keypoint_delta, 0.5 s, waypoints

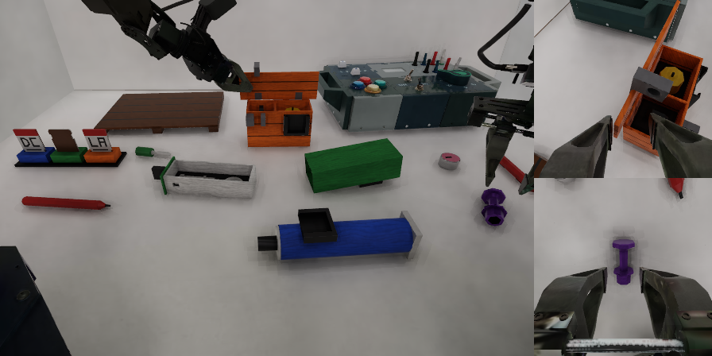R 329 266 345, 0 100 0, 88 0 -48, 35. L -49 211 584, 69 62 37, 47 0 -88, 29. Camera 324, -1 60 80, 100 1 0

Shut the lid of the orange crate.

R499500501504500496497499501 L500505457471499563451499537
